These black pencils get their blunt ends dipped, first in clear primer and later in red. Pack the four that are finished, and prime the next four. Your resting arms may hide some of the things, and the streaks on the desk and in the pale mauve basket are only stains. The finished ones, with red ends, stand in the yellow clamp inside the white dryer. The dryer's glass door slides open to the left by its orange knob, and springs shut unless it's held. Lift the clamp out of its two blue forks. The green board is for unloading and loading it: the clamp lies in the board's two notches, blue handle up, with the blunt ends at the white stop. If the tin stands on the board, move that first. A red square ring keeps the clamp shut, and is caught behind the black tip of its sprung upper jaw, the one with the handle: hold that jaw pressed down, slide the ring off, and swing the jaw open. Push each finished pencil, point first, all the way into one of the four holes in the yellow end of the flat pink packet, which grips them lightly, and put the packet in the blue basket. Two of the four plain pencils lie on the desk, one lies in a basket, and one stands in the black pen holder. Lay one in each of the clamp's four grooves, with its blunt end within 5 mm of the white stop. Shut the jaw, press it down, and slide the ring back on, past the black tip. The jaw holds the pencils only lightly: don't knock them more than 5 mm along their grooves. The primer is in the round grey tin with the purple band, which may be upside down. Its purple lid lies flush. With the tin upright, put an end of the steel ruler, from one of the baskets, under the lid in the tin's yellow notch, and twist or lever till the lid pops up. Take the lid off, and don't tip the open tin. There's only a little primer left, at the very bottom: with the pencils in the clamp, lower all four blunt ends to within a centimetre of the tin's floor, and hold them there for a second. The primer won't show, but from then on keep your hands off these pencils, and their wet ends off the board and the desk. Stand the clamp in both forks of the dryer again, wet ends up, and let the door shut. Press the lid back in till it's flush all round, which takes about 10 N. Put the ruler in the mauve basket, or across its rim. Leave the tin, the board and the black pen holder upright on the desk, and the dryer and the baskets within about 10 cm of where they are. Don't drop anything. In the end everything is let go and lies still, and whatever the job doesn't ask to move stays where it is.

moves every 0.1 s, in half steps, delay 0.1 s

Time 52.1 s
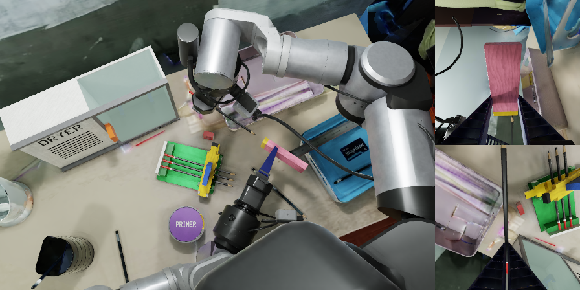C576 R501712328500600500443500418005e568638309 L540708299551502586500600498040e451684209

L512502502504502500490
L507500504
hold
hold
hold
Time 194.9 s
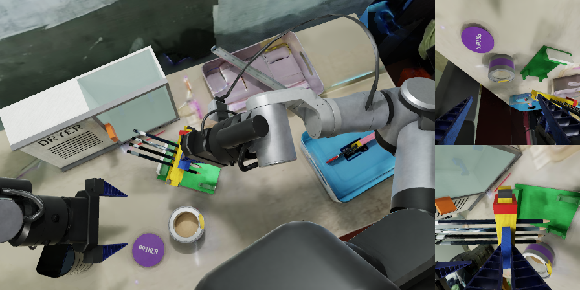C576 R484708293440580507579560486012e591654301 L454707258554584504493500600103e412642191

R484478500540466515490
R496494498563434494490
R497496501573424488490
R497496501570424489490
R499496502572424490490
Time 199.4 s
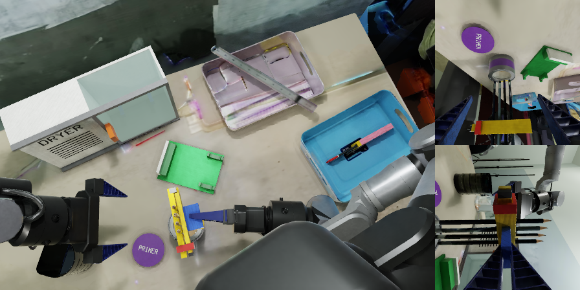C576 R490697259400500497500400500012e611664283 L454707258554584504493500600103e412642191

hold
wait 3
R501510498
R501520498
R502532501
R501536503
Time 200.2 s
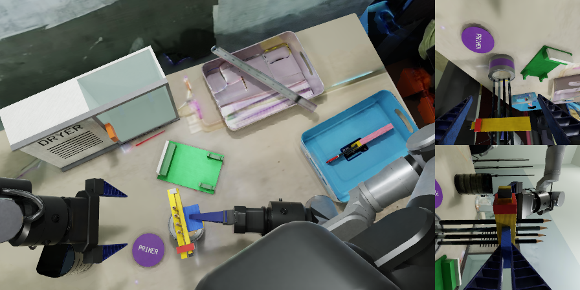C576 R490699259400500497500400501012e610665283 L454707258554584504493500600103e412642191

R502542501
R500540500
R500532500
R499526502
R502524501
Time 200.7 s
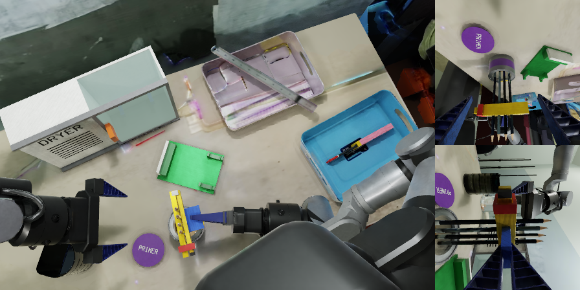C576 R489708259400500497500400501012e607669282 L454707258554584504493500600103e412642191

R502520501
R500516500
R499508502
R500508500
R500512500
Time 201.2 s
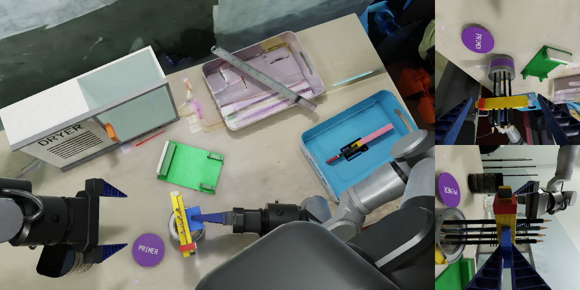C576 R490712259400500497500400501012e605671281 L454707258554584504493500600103e412642191

R500514500
R502512501
R502508501
hold
hold
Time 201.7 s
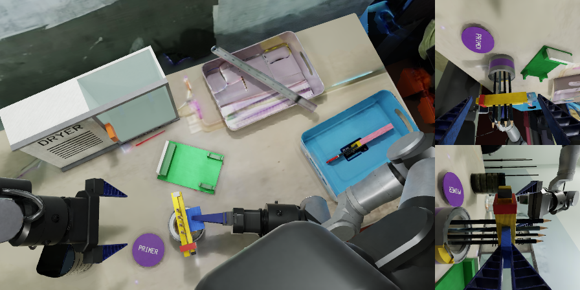C576 R490714259400500497500400501012e605672281 L454707258554584504493500600103e412642191

hold
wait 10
R500470500503500499490 L499498511511506506460
R500440500 L496498520520512513460
R499442502 L497496519518510512460
R500442500 L497494519518510512460
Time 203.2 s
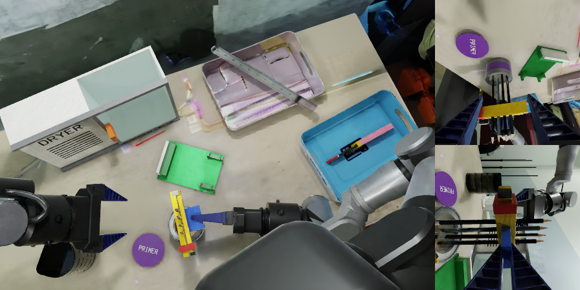C576 R489706259400500497500400499012e607668282 L454708260549587508499491600059e412641191

R500436500 L494494524523512517466
R500444500 L497494519517510514481
R505458512497508510490 L498494520519514515494
R511464526495516518490 L493494528525518521500
R513478535494520524490 L496490532526518523500
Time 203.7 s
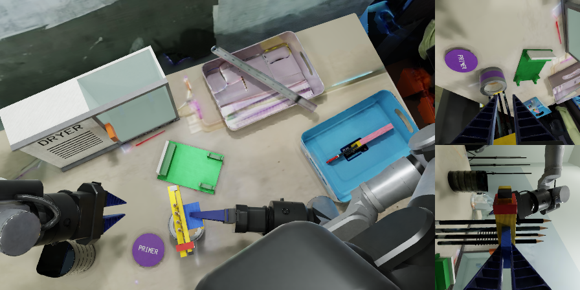C576 R490694260400495501505400500012e610665283 L452708265539590518511476596025e411639189

R514494540494522527490 L496490532526518523500
R516506541495522525490 L497492530526518523500
R517506539494522524490 L496494528523520524500
R510506524453502522490 L496494528522520526500
R502504508415482522490 L495492529522518526500
